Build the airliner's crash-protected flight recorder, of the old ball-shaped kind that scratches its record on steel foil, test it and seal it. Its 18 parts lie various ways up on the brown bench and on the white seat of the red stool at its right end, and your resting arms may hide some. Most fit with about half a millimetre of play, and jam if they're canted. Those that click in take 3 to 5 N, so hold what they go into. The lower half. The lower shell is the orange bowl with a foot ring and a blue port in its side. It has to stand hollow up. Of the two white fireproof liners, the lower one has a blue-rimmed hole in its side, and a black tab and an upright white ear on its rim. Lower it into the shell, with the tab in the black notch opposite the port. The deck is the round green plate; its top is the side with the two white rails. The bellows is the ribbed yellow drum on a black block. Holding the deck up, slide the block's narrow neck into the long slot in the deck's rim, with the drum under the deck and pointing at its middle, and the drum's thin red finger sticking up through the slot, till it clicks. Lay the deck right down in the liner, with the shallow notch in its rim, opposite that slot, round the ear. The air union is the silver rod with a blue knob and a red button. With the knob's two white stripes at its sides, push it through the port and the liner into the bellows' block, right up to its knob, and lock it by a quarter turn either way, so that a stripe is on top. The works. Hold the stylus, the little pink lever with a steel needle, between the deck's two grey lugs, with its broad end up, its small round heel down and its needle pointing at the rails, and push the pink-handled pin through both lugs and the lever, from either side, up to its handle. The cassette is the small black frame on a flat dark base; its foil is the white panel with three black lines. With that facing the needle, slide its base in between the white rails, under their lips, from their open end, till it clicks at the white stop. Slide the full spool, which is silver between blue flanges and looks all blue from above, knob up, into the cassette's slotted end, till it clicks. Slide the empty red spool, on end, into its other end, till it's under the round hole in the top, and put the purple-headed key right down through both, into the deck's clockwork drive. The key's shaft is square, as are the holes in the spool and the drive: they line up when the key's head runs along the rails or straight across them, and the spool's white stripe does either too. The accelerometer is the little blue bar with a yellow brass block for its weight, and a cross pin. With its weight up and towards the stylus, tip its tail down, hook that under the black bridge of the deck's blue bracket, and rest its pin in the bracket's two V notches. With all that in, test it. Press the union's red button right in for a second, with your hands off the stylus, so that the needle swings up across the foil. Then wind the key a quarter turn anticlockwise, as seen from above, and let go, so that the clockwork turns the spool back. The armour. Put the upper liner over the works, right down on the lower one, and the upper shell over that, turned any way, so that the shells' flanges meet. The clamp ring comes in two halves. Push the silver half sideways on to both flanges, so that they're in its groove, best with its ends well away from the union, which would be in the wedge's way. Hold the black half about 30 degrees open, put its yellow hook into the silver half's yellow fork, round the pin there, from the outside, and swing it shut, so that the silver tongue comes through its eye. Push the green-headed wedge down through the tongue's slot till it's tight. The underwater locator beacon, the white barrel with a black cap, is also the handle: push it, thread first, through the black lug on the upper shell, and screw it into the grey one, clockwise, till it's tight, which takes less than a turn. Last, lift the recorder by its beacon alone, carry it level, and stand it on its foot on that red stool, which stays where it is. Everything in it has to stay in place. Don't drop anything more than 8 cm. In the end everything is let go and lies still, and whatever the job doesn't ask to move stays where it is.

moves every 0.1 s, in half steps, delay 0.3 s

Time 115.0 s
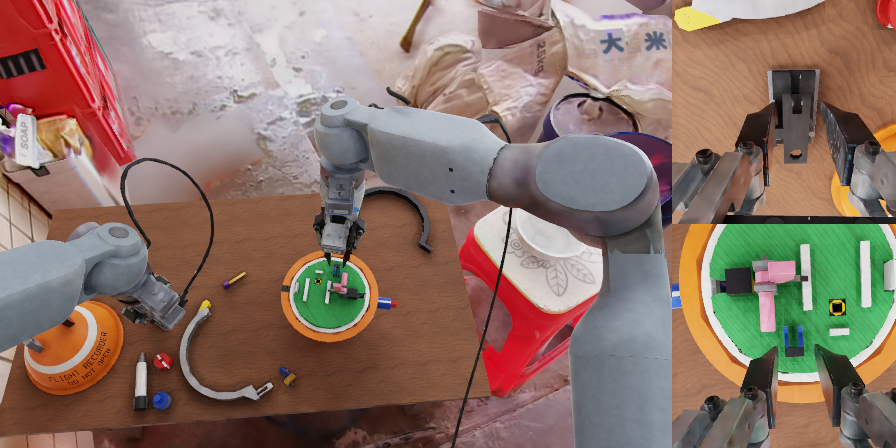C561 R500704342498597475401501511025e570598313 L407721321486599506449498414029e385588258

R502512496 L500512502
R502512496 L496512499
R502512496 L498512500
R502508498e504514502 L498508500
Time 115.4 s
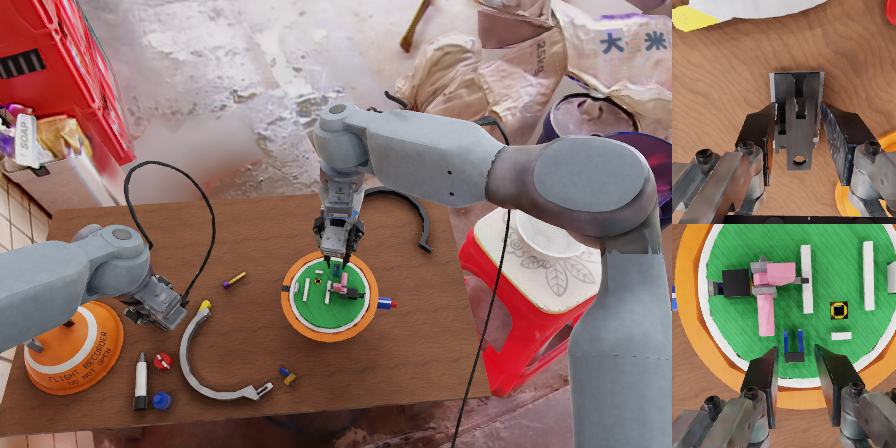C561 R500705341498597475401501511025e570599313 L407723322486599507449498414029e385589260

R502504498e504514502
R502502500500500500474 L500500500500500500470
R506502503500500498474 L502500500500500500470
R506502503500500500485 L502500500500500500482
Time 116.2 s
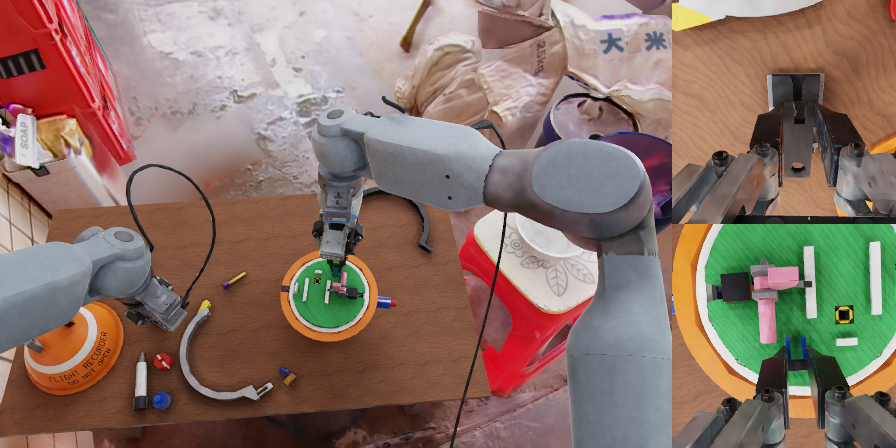C561 R500706341499597475401502510013e570600314 L407724322486599507449498414019e386588260

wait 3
L506474499
L510446499500502500490
L536422499502510500490
L560416492500516500490
L580416486500522498490e522444489
L584416489500524498490e527440493
L585426485498530500490
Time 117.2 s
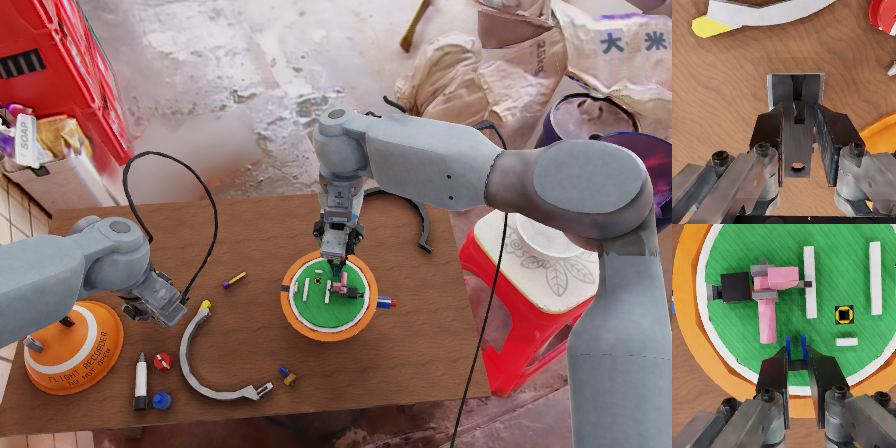C561 R500706341499597475401502510013e570601314 L413711320486599506444497417019e387582257

L587438485500534500490
L583462484500536500490
L574480485498538500490
L566492486498540500490
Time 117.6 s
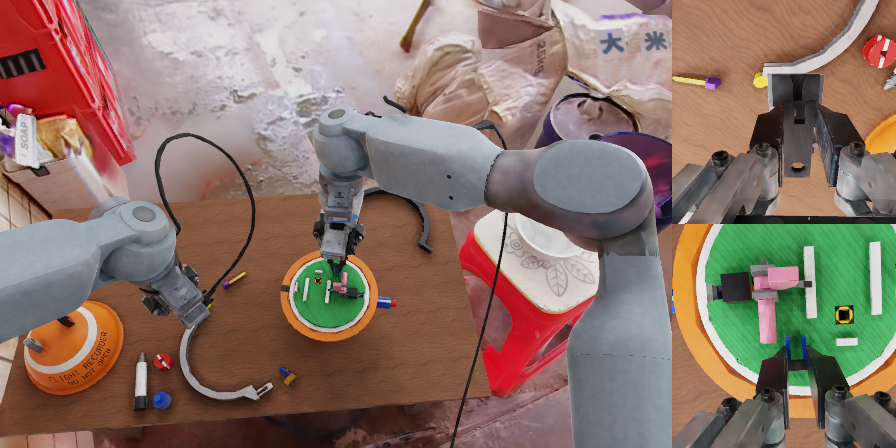C561 R500706341499597475401502510013e570601314 L430697318488599508429497430019e391573257

L564498486498540498490e533478524
L567500484498540498490e537476525
L562498488500538500490
L566498486500538500490
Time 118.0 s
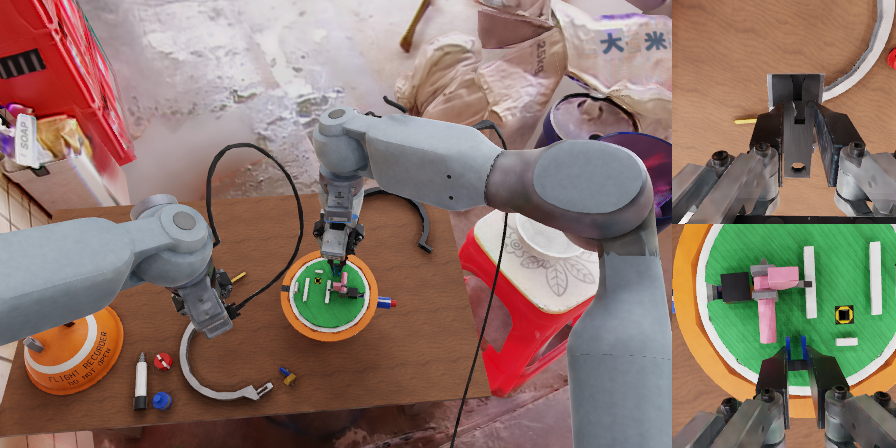C561 R500706341499597475401502510013e570601314 L445695316492599510412497453019e397569261

L571500483500538500490
L546500490500524500490
L546500490500518500490
L560500490500522500490
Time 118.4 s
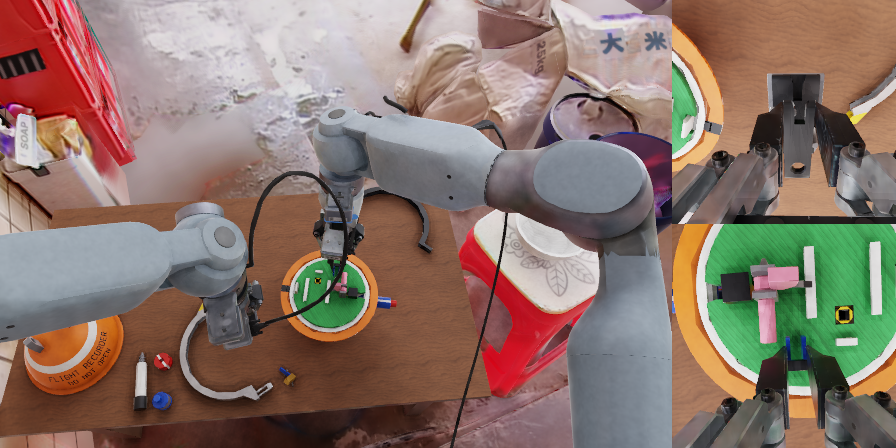C561 R500706341499597475401502510013e570601314 L459694315495599512402497479019e404565266

L571500485500526500490
L566500486500522500490e553482529
L558500487500518500490e550482523
L545498492502514500490
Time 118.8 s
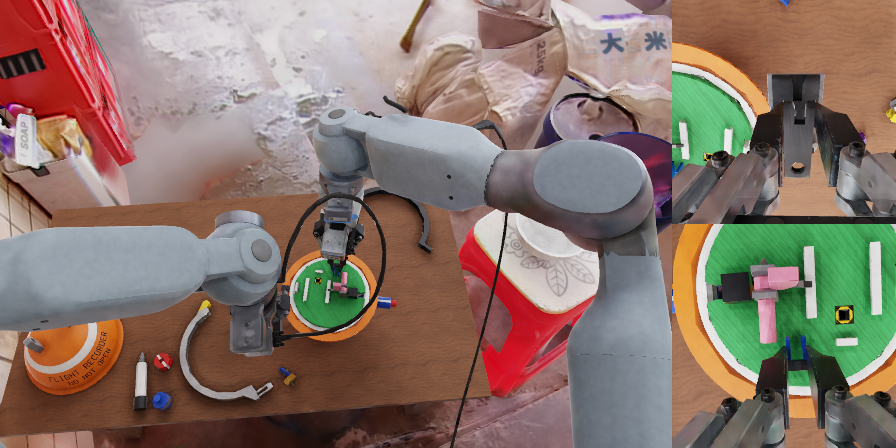C561 R500706341499597475401502510013e570601314 L470694313496599512400497493019e411564272

L537498493502510500490
L531500492500508500490
L521508495
L512512498500504500490
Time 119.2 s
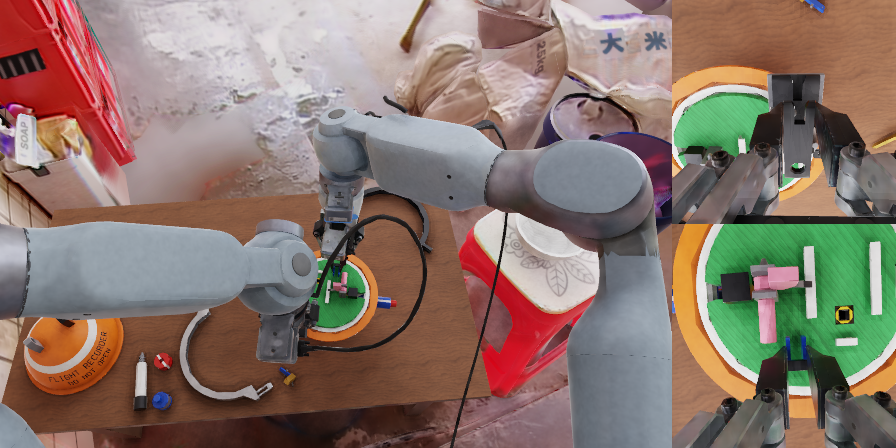C561 R500706341499597475401502510013e570601314 L480694311497599514400497504019e419562276

L510512499
L510510501
L508510501
L508510501500502498490
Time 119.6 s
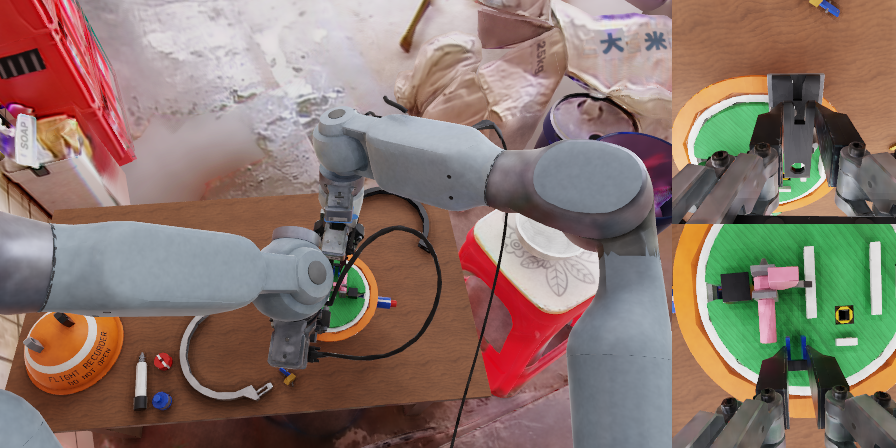C561 R500706341499597475401502510013e570601314 L484696310498599513400497507019e422562279

L508510501
L504506501
hold
hold
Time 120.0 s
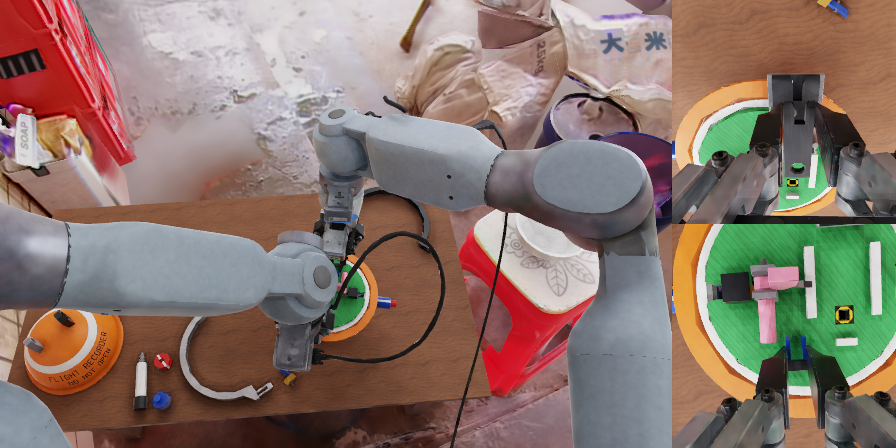C561 R500706341499597475401502510013e570601314 L485699310499599513400498508019e423564280

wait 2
L501506506
L503512508500500502490
L501510508
L499506508
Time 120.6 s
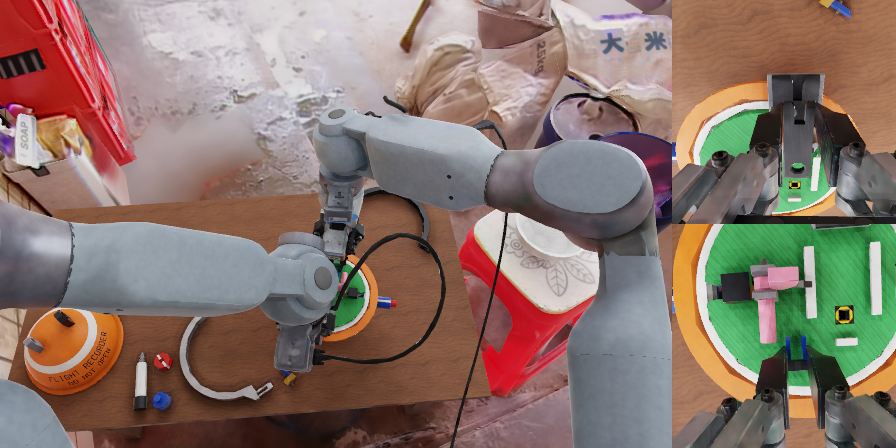C561 R500706341499597475401502510013e570601314 L486699310499599513400498508019e424564281

L498502512
L498502512
L499502510e489514505
L498502512504498501490e489514505
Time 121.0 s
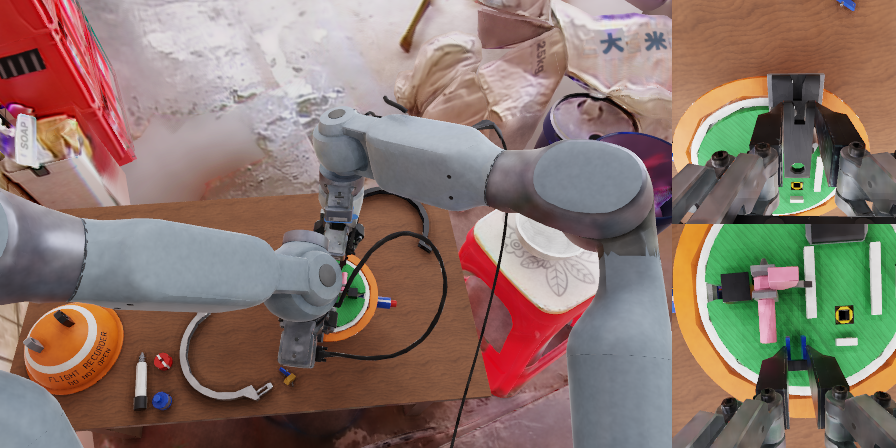C561 R500706341499597475401502510013e570601314 L486700312498599513400497508019e425565283

L500502516
L500500518506500499490
L500500516
R496502498 L498500514
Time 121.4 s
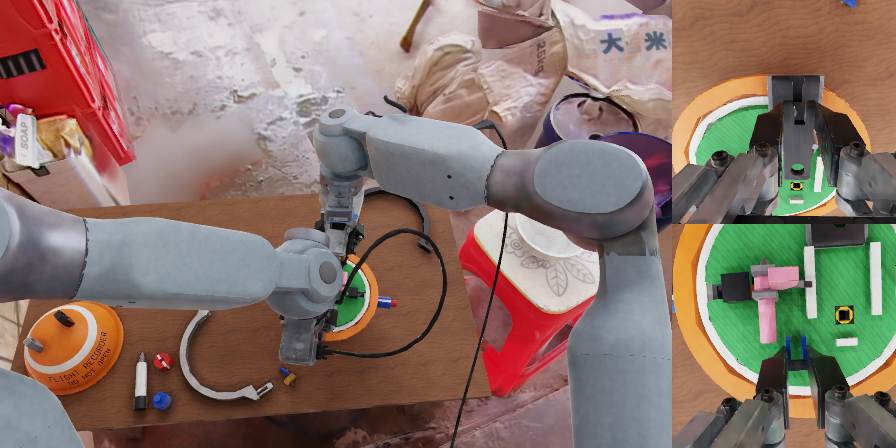C561 R500706341499597475401502510013e570600314 L486701313498599513400497508019e424567284

R496502498 L498498514
R496500498 L498498514
R497502496 L498498514
R498502498 L498498514
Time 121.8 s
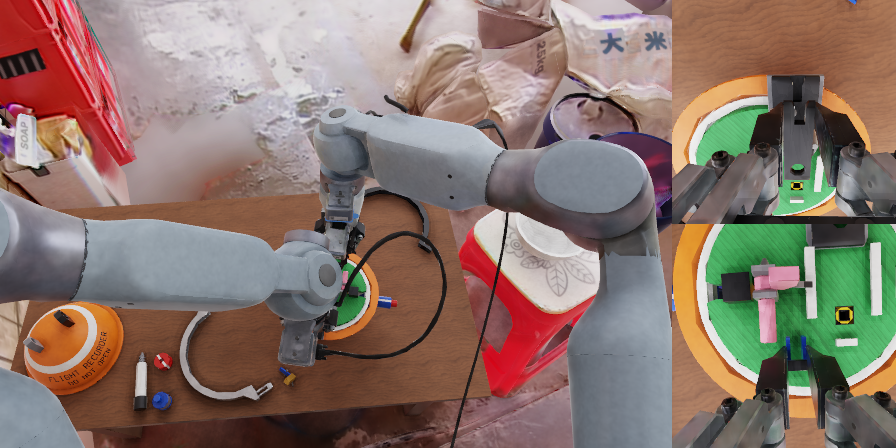C561 R501706341499597476401502510013e570600314 L486701313498599514400497509019e424567284

R498500498 L498498514
L498498514
L498498514
L498498514
L498498514
L498498514
L498498514
L499498508
L498498502
L496498498
L497498496
L499492496498500500490
L499488496494500501490
L498490502
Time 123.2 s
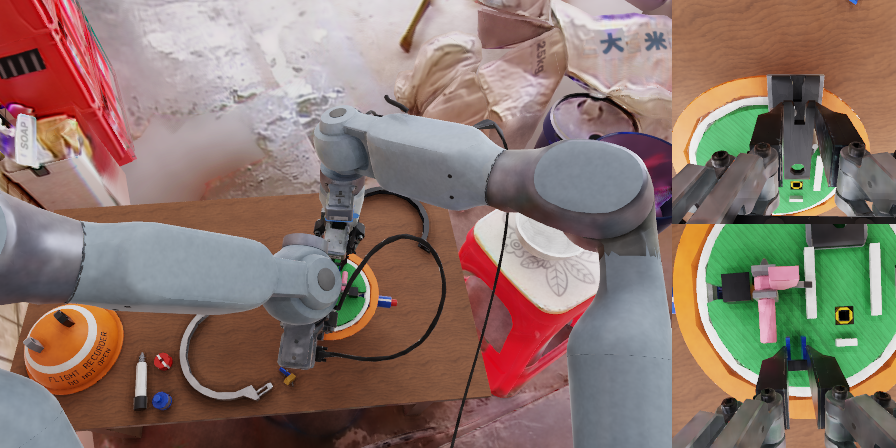C561 R500706341499597475401502510013e570601314 L486701312498599515400497508019e423567283

L499494506
L500496502
hold
hold
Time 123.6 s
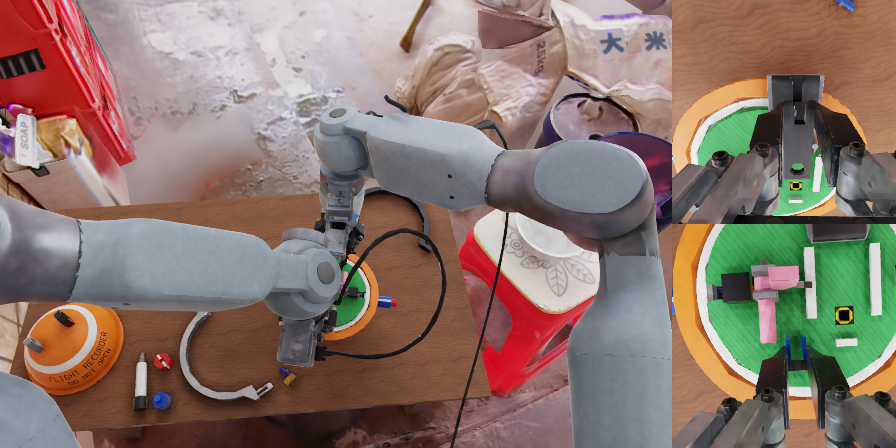C561 R500706341499597475401502510013e570601314 L486700312498599513400497508019e423567283

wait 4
L498504498
L498510498
L498510500
L500510502
L501506508502500500490
L501504510
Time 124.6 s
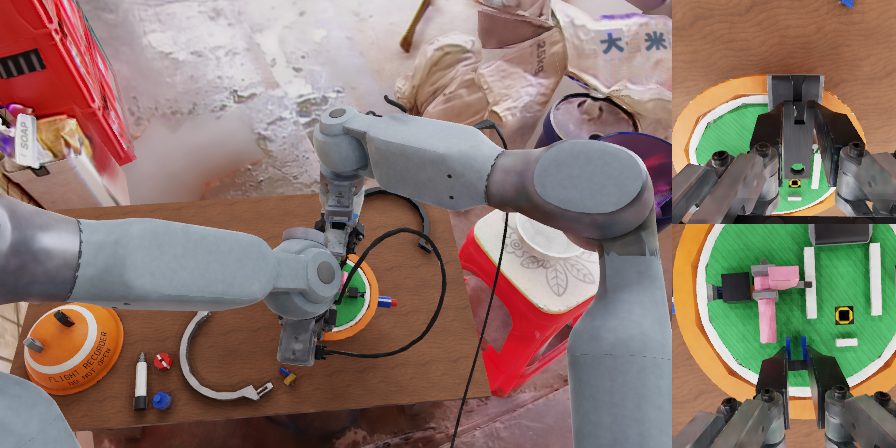C561 R500706341499597475401502510013e570601314 L486700312498599513400497508019e423567283

L501504510502500498490
L500506512504500499490
L501504508
hold
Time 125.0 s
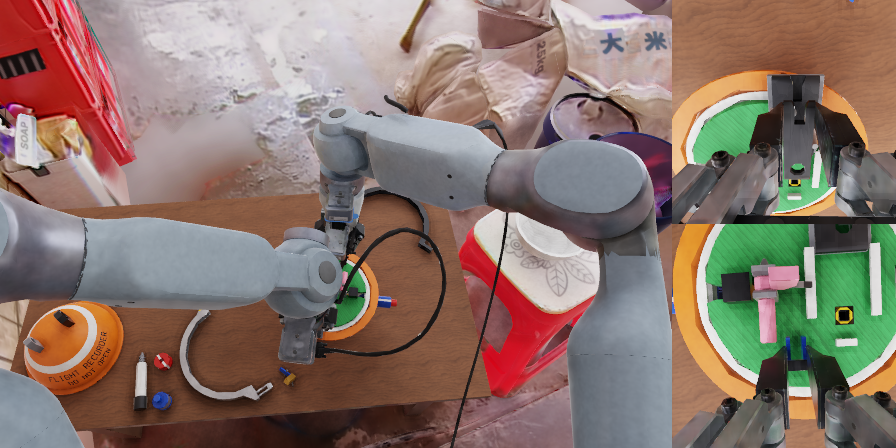C561 R500706341499597475401502510013e570601314 L486701314498599514400497508019e424567284

Le494508503
Le494508503
hold
hold
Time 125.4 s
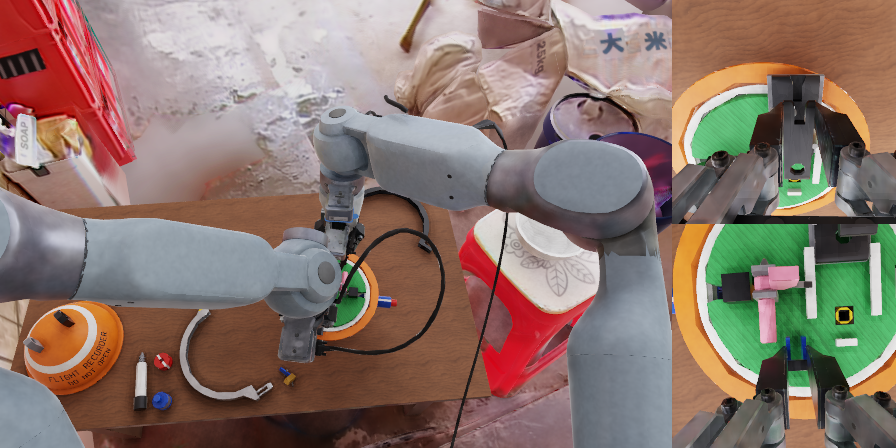C561 R500706341499597475401502510013e570601314 L486701315498599516400497508019e424567284

hold
L500502512502500500490
L503500525504500499490
L503500537
L505500541
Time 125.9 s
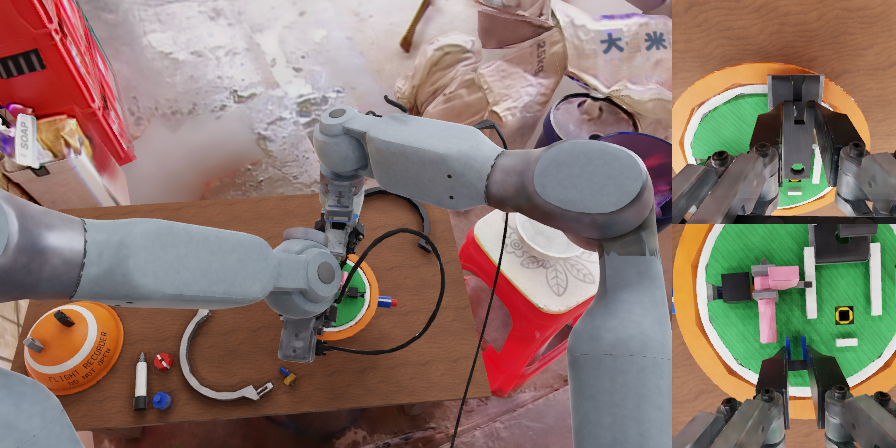C561 R500706341499597475401502510013e570601314 L486701315498599516400497508019e423568284

L503500523
L502500518
L502500518
L501500520
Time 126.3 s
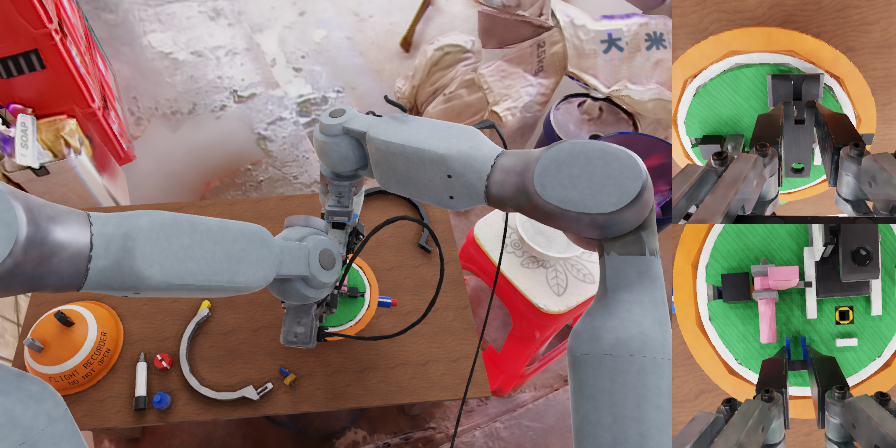C561 R500706341499597475401502510013e570601314 L486701322499598518400497507019e424569285

L502500512
L502500514
L502500516e495516507
L502500516e493516507
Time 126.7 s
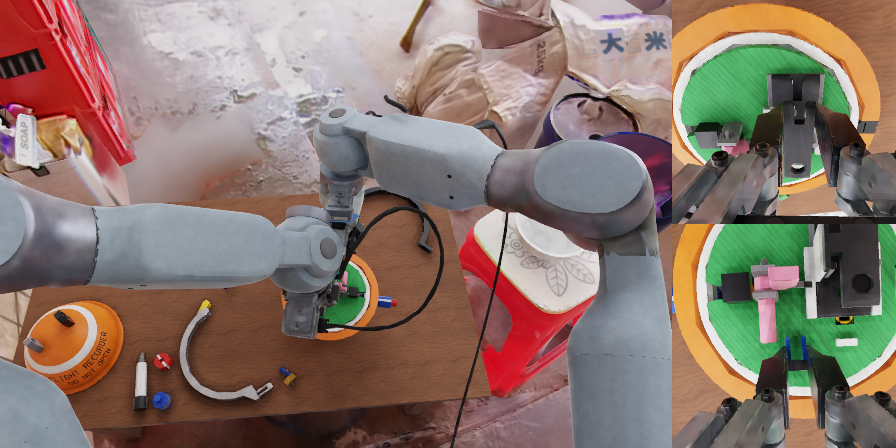C561 R500706341499597475401502510013e570601314 L487701324499599517400497508019e424570286

L502502514
L502502514
L500500512
L501500506
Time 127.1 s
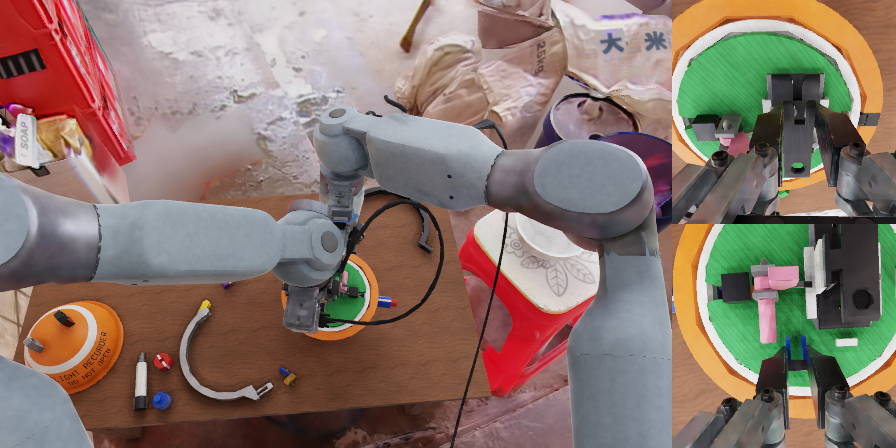C561 R500706341499597475401502510013e570601314 L487701327499599517400497508019e424571286

hold
hold
hold
L500500500500500500514
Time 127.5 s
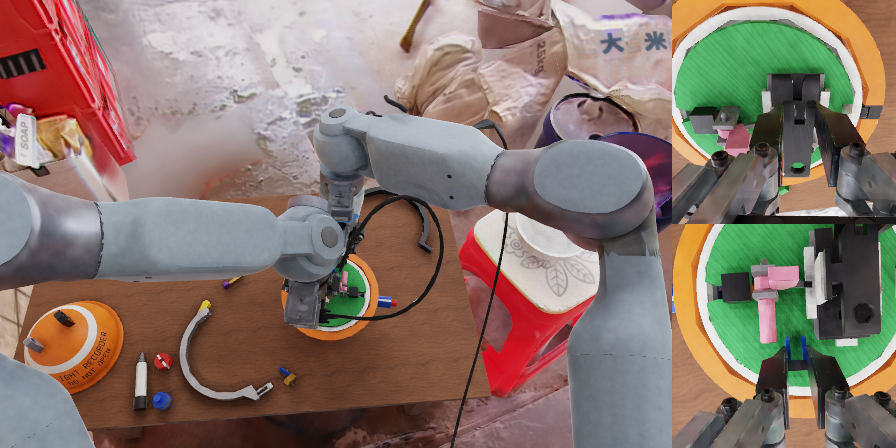C561 R500706341499597475401502510013e570601314 L487701328499598517400497508019e424571287

L500500500500500500511
L500500500500500500508
hold
L497476492
L494452487500502500500
L475462477506516497511
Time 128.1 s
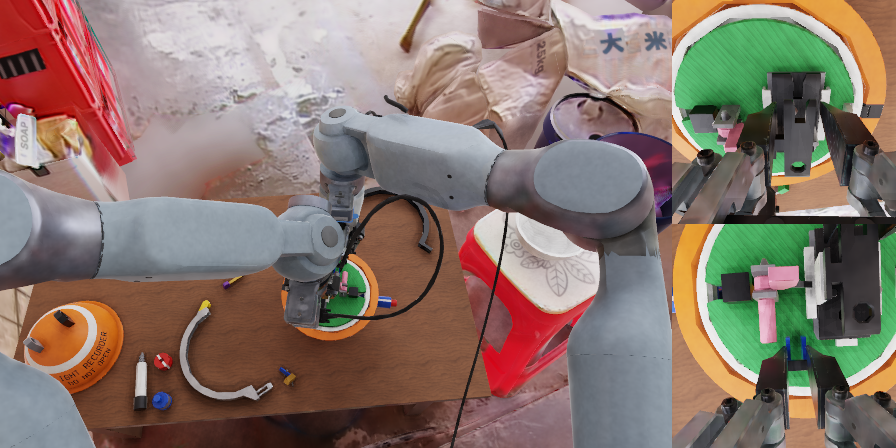C561 R500706341499597475401502510013e570601314 L487701328499598517400497508028e423571286

L452488466511528495511
L461504461502518496508
L463516461500516498500
L452524468506524497500
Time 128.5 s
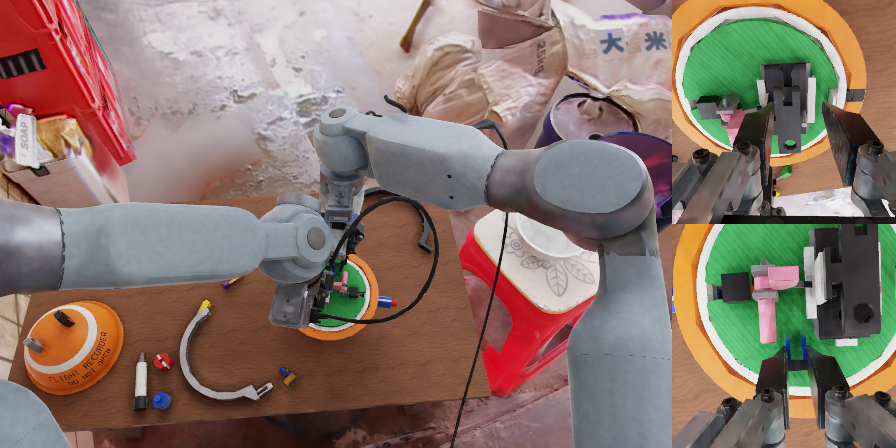C561 R500706341499597475401502510013e570601314 L482695326503597522402499518037e416569280

L453526460502522498500
L453524458500520502500e460504463
L447522461501524504500e463500459
L443522458499522504500
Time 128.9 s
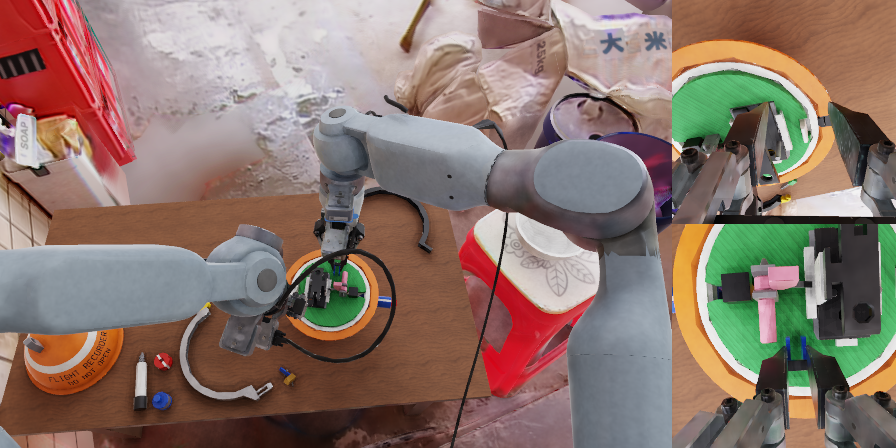C561 R500706341499597475401502510013e570601314 L474699320508597524405500532039e404571272

L443518458495520505500
L441516458495522509500
L442514462497520510500e498474469
L443512460495518509500e510460471
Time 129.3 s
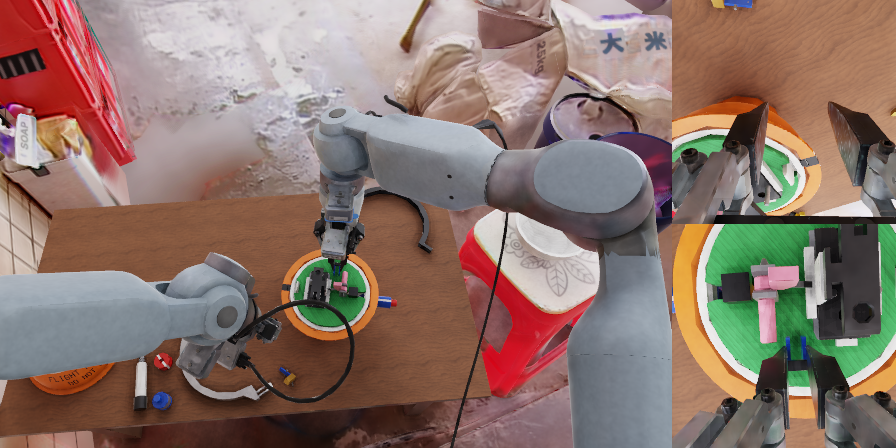C561 R500706341499597475401502510013e570601314 L464703313509597523413496549039e396572264

L432508461494520511500
L435508459493520509500
L437506460491520507500e514458468
L436504462493520507500e532442474
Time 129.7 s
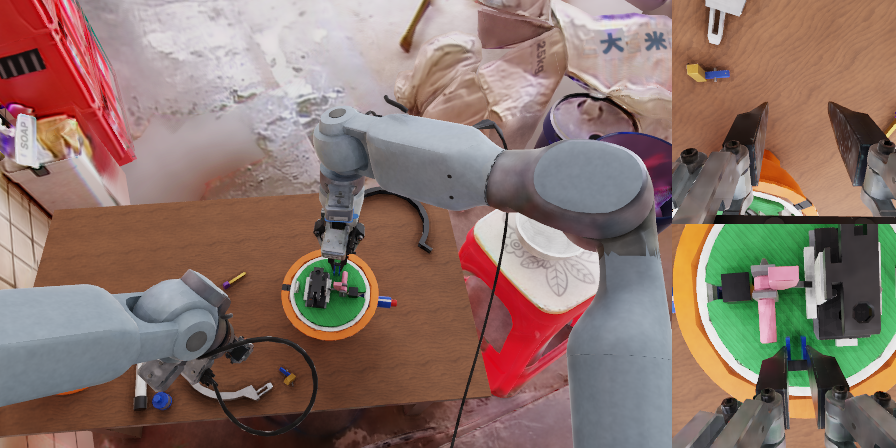C561 R500706341499597475401502510013e570601314 L452705306505598520422491562039e395568257

L428502463493518509500
L459502473494508503500
L459500477498510500500e528460483
L445500471499520496500e532452474
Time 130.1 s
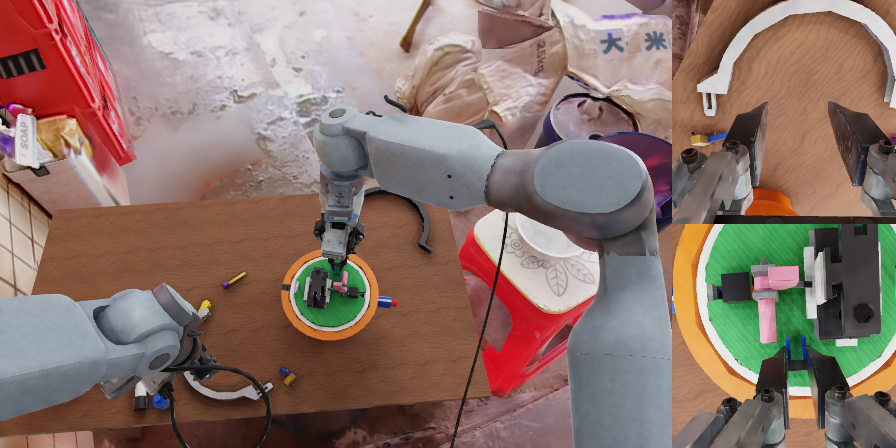C561 R500706341499597475401502510013e570601314 L440707298503599514434492575039e396562250

L426502460496518498500
L452502478498508500500
L462500481500508498500
L462500479501514492500
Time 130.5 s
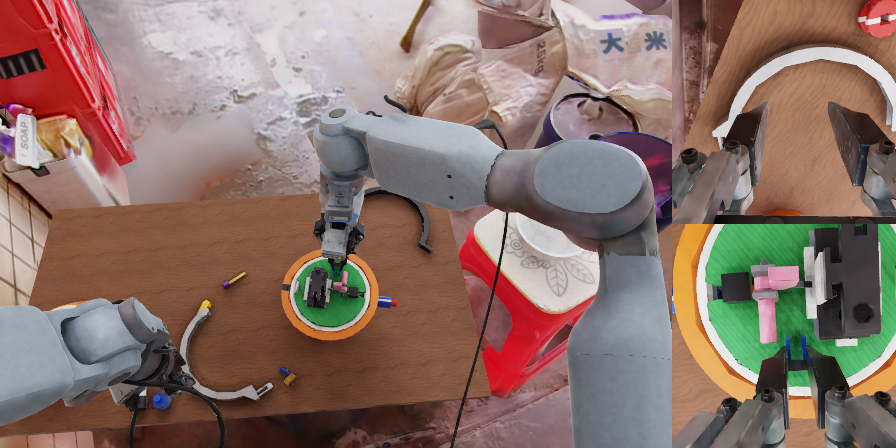C561 R500706341499597475401502510013e570601314 L431708293507599511444494583039e399557245

L456500478499510492500
L462500483501508496500
L473500490e507492493
L481500490501504496500e506492497
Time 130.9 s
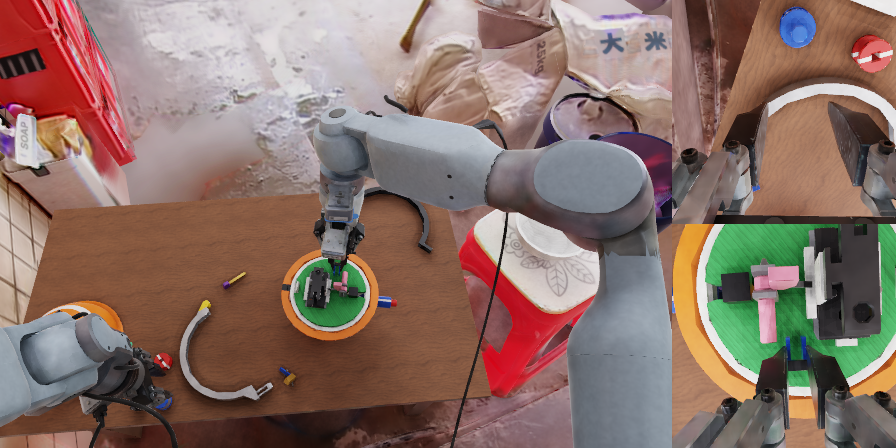C561 R500706341499597475401502510013e570601314 L424708288512599510452497587039e398555239

L483500492499506496500
L481500491
L484498496500502498500
L487498494500504498500
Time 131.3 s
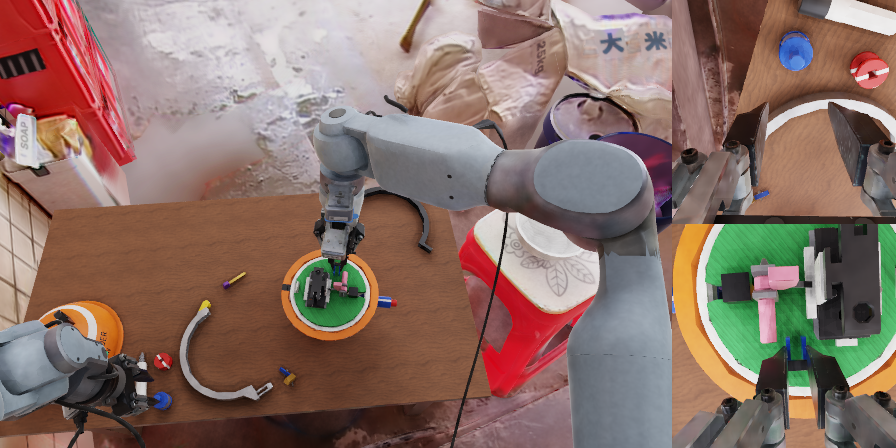C561 R500706341499597475401502510013e570601314 L420708286515598510455498589039e399554237

L487500494502504498500
L489500494
L491500495
L496498499
